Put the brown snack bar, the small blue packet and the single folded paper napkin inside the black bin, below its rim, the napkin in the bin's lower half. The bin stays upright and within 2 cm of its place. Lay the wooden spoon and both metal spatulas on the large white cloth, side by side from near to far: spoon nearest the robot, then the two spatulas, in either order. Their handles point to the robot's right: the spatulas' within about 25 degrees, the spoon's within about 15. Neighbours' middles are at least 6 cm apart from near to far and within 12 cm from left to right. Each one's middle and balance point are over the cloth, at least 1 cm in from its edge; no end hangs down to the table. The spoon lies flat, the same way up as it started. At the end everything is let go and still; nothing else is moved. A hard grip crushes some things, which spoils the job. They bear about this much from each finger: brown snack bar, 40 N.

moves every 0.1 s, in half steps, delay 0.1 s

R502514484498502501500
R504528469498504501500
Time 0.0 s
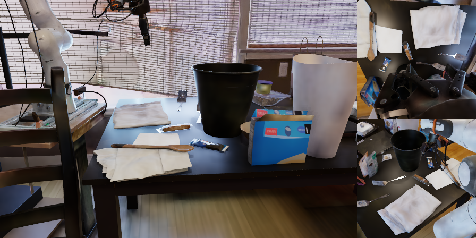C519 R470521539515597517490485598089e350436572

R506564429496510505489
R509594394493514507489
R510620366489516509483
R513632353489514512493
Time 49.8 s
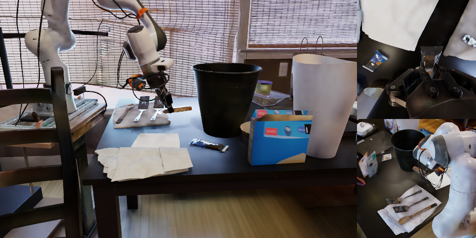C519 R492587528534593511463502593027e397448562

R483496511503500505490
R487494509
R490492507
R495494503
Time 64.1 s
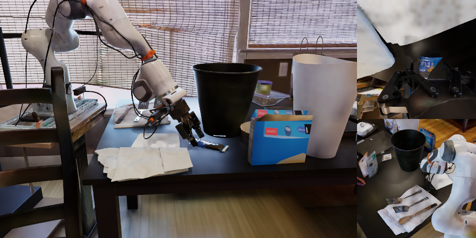C519 R521606490553583483536495593075e414480533

R514510493495502496460
R509510496498502497460
R505506497499502498460
R502502496500502500460
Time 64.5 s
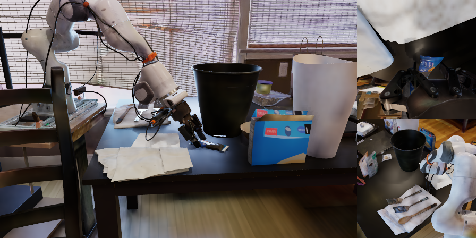C519 R523608489554582482536497593052e415482533

R501498497500502500460
R498498501503500501460
R498498504503500501460
R498498504503500501460
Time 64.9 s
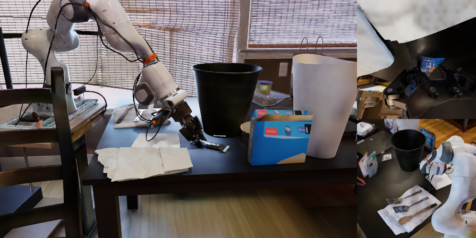C519 R523608488554582481537497593045e416483533

R498498504
R498498504
R498498504
R498498504
R493484504
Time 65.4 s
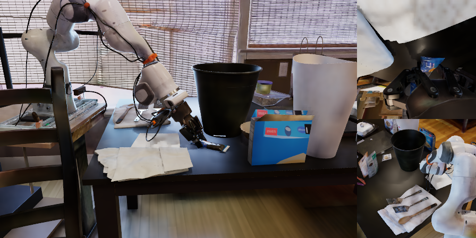C519 R523608489555582481537497593045e416483533

R491468504
R483444507
R474424512
R463402520
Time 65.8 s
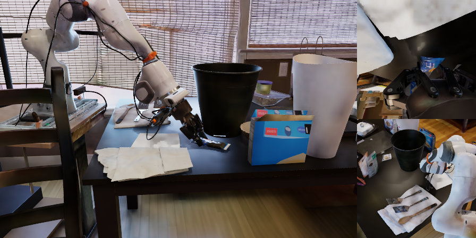C519 R524603488555581481537496593045e414479533

R450388526
R448400527
R449420524
R455452520
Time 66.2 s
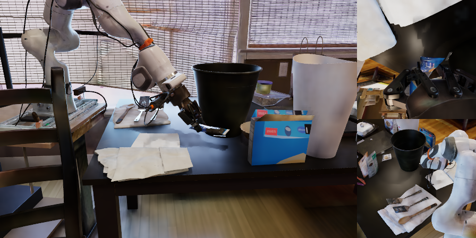C519 R521591490556581482536496593045e409471536

R465476516
R473492513
R479496509
R483494507
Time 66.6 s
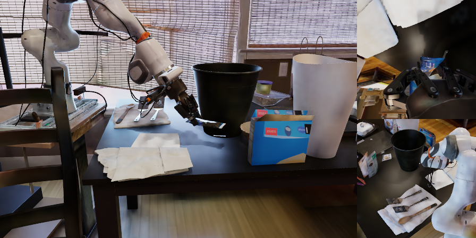C519 R518587492555582482536496593045e406466538

R486492504
R488490503
R491492504
R494494502
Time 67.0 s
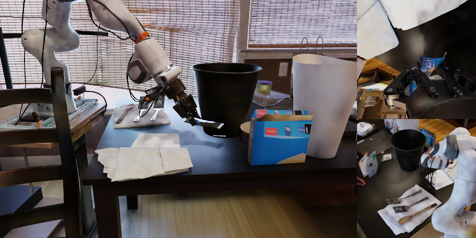C519 R517587492554582482536496593045e406465538

R498498501
hold
hold
hold
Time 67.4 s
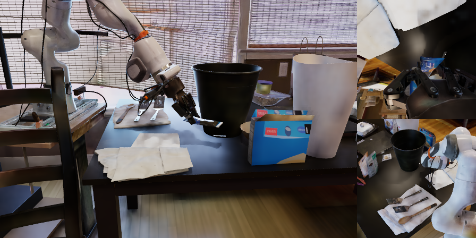C519 R516586492554582482537496593044e405464539

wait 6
R499480496503506501490
R497460492507510500490
R491406487514522500490
R485356481520530501490
R479318478523538502490
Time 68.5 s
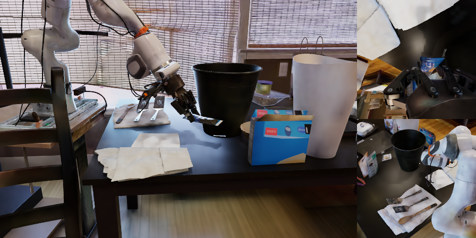C519 R516579490553583482545491589044e402459542

R471298478525542502490
R465296480527544504490
R465302483528544503490
R467310483528546503490
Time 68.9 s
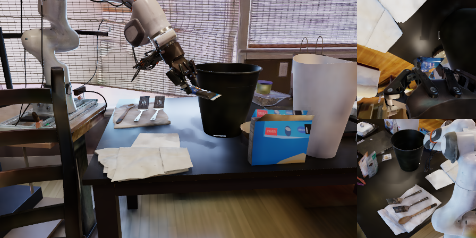C519 R512549487548586483562480576044e392448552

R474316481530546502490
R493322500533552502490
R513326516535558503490
R551360555538562504490
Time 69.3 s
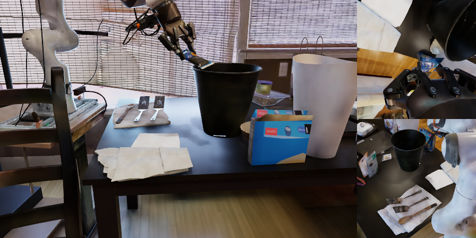C519 R509520487544589488579468553044e384442559

R581396583538566506490
R607450605535562506490
R623490611530556506490
R633520609526552507490
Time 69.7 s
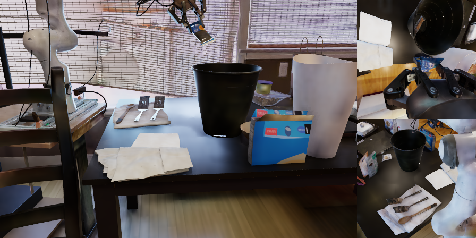C519 R521505506540592495590462519044e387443562

R637534606526550507490
R637540604525550505490
R637540604525550505490
R616568582523542509490
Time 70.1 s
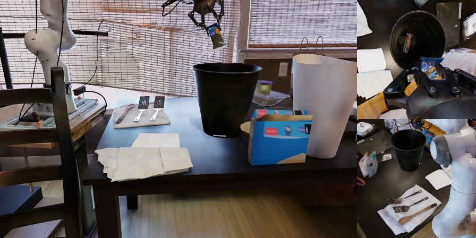C519 R539510528537593502593463491044e399449562

R598594562522532515490
R569628524519520518490
R548648500518512520490
R534656487518506520490
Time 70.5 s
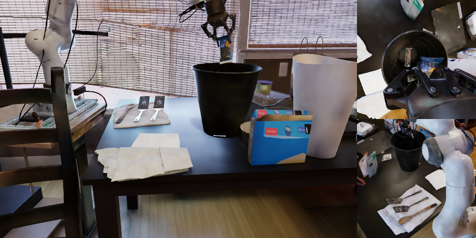C519 R548526538529595508594473477044e411459562

R525658484518504517490
R521654484518502517490
R517652486518500517490
R517652489518498517490
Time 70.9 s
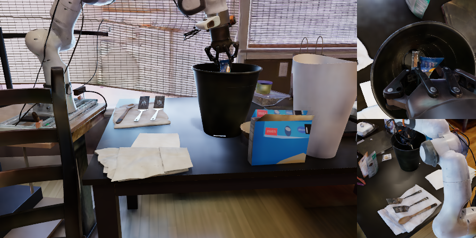C519 R548550537519597517595486473044e420471558

R518654491520496516490
R521640491518496512490
R522628490517496511490
R522594490512496507490
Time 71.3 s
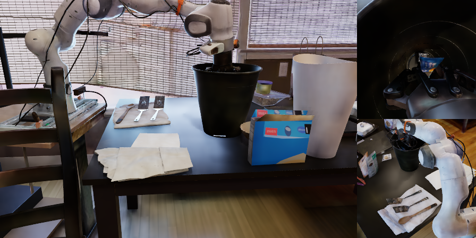C519 R548572538510596526596498473044e427484554

R521566491509498503490
R521536491
R516516492
R512506492
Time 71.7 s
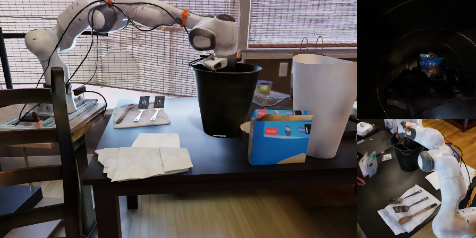C519 R549580537508595529596501473044e431494553

R510504493
R507506493
R506508494
R503510493500498500524
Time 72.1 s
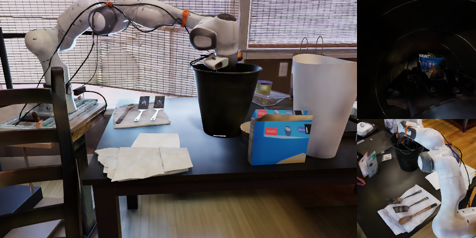C519 R550579537508595530596500474044e431496552

R502510496500498500524
R503506498500500500524
R502500499500500500517
R500498500500500500508
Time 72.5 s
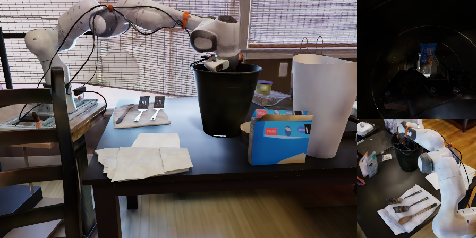C519 R551581536508595530597500474068e432498552

hold
hold
hold
hold
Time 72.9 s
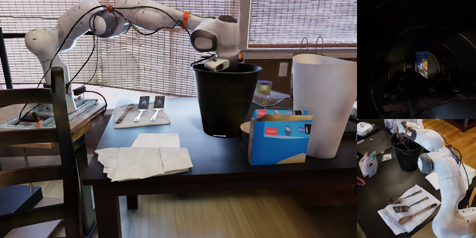C519 R551580536508595530597500474068e431497552

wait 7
R494478499497500499500
R493458497495500496500
R490404492488500493500
R486358490483502489500
R480324484477502487500
R472310483474502486500
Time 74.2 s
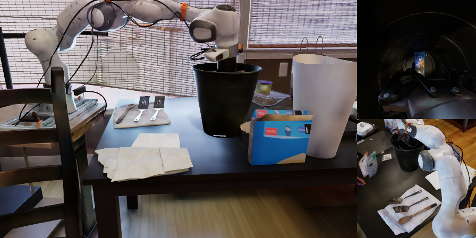C519 R552564535513595527596494474068e428487554

R455314479470504486500
R444324472470504486500
R400372458474504493500
R363414444478502500500
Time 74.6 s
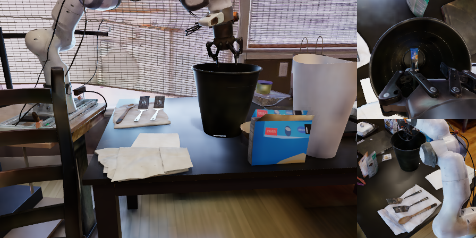C519 R547535532521597516596484476068e418468558

R329466433483498507500
R313500426486496507500
R307524428487494509494
R306534434488492508494
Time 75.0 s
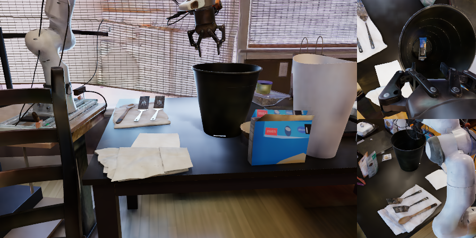C519 R524531521516598511596487477067e403453560

R313552441487492506494
R322564447487492506500
R338590453487492506500
R354608459487490506500
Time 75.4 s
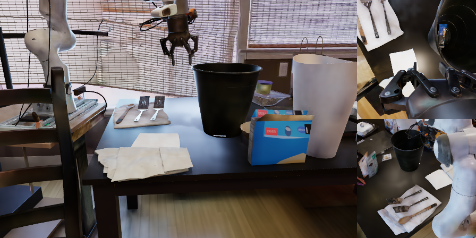C519 R498541512510599509598492480061e390444561

R374628465486490504500
R390640467486490504500
R401644469486490504500
R409646467487490506500
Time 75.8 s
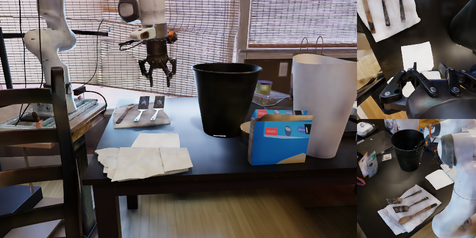C519 R479563508505600507598496483061e386443561

R417644464487490506500
R423644459487490506500
R438626460488490503500
R450608461489490502500
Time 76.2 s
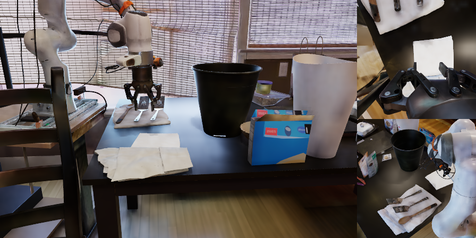C519 R464585505501600504599500485061e390445558

R471576466491492501500
R486550471491492501500
R502522477492494498500
R510506479493494497500
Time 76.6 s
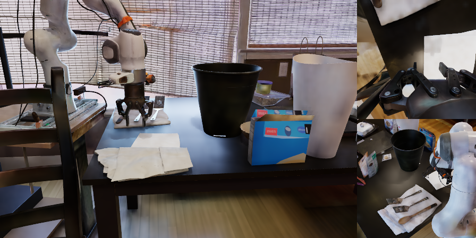C519 R458596503498600503599502487061e394448555

R514498481492494496500
R514496481492494496500
R512496482493496497500
R511496483493496497500
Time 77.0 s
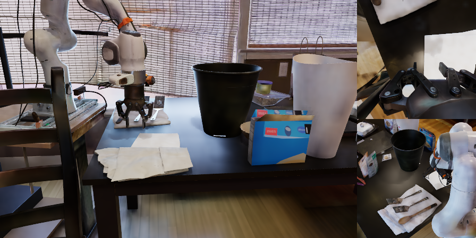C519 R459596503499600503599502488061e395449555

R509498485494496499500
R507498488
R504500492
R505500497
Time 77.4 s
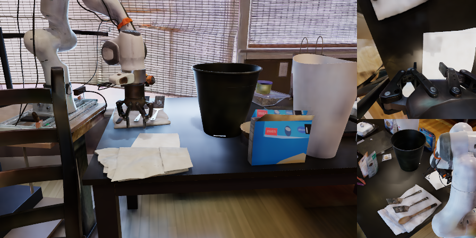C519 R459595501500600500599500489061e395449555

R503500498
R504502499
R504502499
hold
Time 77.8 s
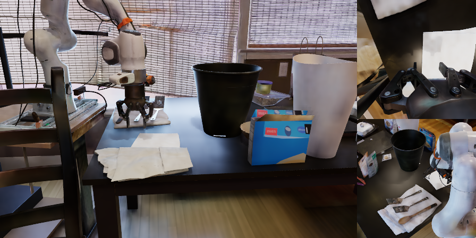C519 R460595501500600500599500490061e395449555

hold
hold
hold
hold
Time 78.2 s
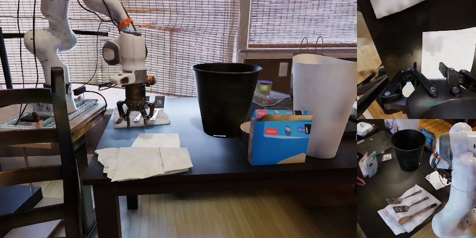C519 R460596501499600500599501490061e396449554

hold
R498514501
R499528503
R501550502
R504566499
R507562500
R508552502
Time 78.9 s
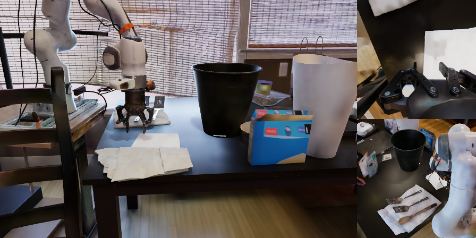C519 R459603500498600499599502490061e399452553

R511534502
R511520502
R511510502503500493500
R509508503503500493500
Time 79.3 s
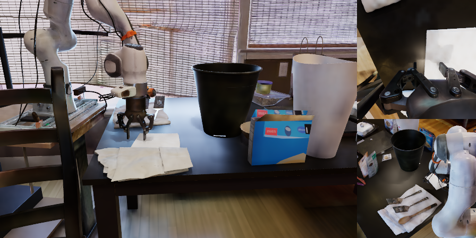C519 R459608500497600499599502490061e403455551

R507508503503500493500
R504508502
R504510502
R504510502
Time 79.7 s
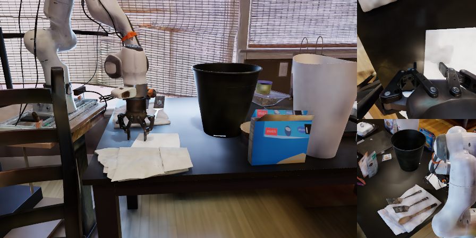C519 R459608500498600499599502490061e403455551

R505510504
R505510504
R505512504
R505514504
R505514504
R505514504
R505514504502500496460
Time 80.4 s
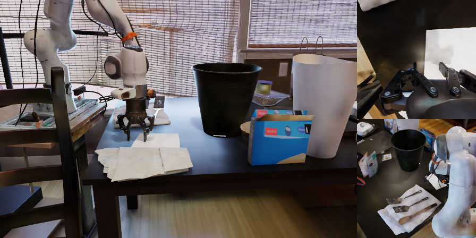C519 R459609500498600499599502490061e403456551

R505514504502500496460
R502514503502500499460
R492518505503500501460
R483520507504500502462
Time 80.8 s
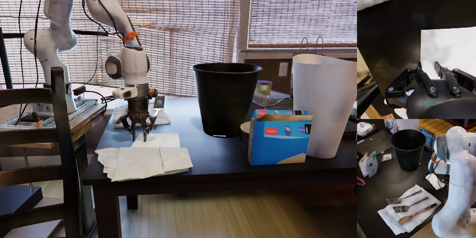C519 R462608500501600499599499490031e403456551

R486518507504500502470
R494520506503500501479
R497516509503500501491
R497514509503500501492
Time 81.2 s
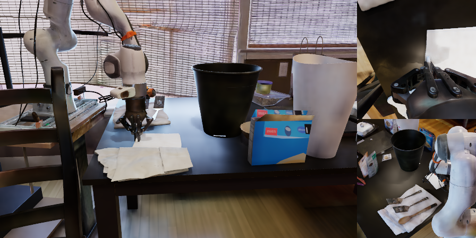C519 R460608500500600499599500489009e402455550

R497514509503500501492
R497514509
R497514509
R497514509
R497514509
R498496508
R498480508
R501452509
R505426508
R514386507
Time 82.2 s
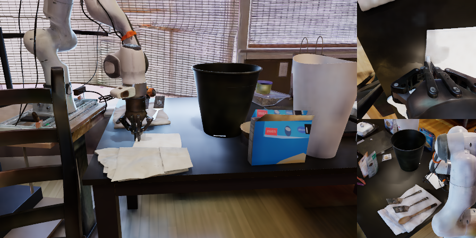C519 R460606500500600499599500489009e401454551

R520354506
R529326505
R535310506
R538310506
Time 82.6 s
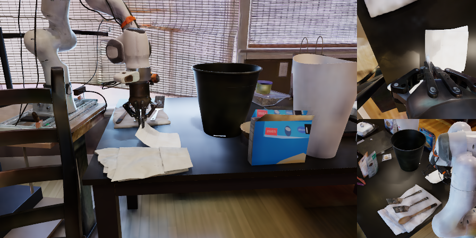C519 R467587499501600500600499491009e394448556

R537318505
R528346503
R520372501499504506492
R508408502499504506492
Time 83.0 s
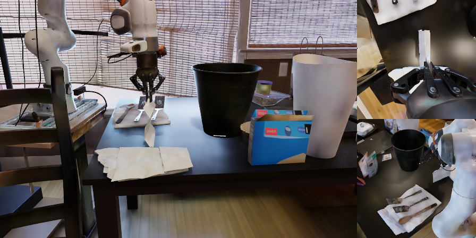C519 R474564499502600501600498491009e387443560

R501434502497504507492
R494458502497504507492
R489472502497504507492
R485478503
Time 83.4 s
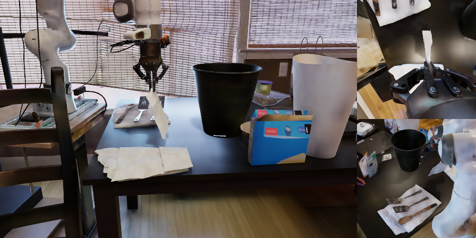C519 R476558499502600501600498491009e385442561

R485480503
R485480503
R487480502
R489480502
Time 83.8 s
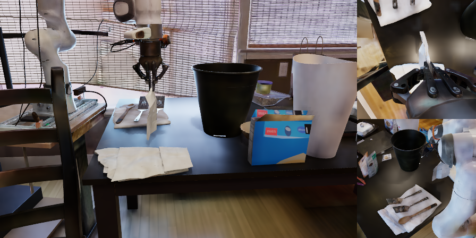C519 R476557499500600500599500490009e385442561

R492484503
R493490504
R495496503
R497502502
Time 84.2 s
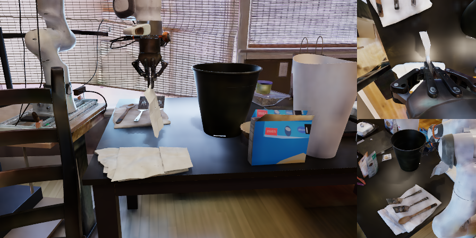C519 R475555499499600500599501489009e384442562

R497504502
R498506501
R498506501
R498504501
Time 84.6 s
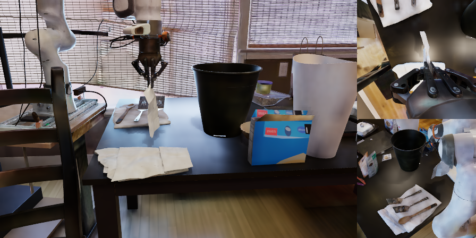C519 R475555499499600500599501489009e384442562

hold
hold
hold
hold
